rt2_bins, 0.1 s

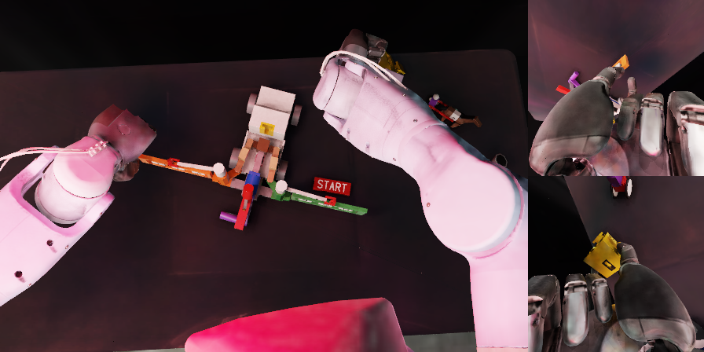R 623 -258 62, 13 -79 -60, -99 -16 0, 63, tips -60 -52 201, -57 -128 203, -28 -75 101, -8 -76 93, 11 -84 84. L 479 227 135, 9 19 -98, 94 -34 2, 16, tips -45 82 193, -44 106 191, -28 79 97, -7 80 91, 12 87 82. Camera 240 24 946, 20 -2 -98, -11 -99 0

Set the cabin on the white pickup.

0 127 128 127 128 128 127 92 128 128 128 128 128 128 128 128 128 128 128 128 128 128 128 128 128 128 128 128 128 207 128 128 128 128 128 128 128 128 128 128 128 128 128 128 128
